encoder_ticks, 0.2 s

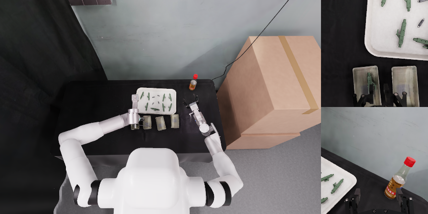R joints 12 35 -26 -80 15 -6 -1, 598 -234 118, 95 30 -10, 32 -88 35, 71. L joints -69 35 92 -96 -134 17 71, 458 123 55, 33 3 -94, 8 -100 0, 21. Camera -4 -22 1184, 45 -1 -90, 1 -100 1
2184,2451,1752,1135,2219,1978,2032,71,1258,2451,3095,953,523,2245,2853,21

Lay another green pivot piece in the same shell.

2184,2451,1752,1135,2219,1978,2032,71,1237,2394,3090,1052,510,2320,2821,22
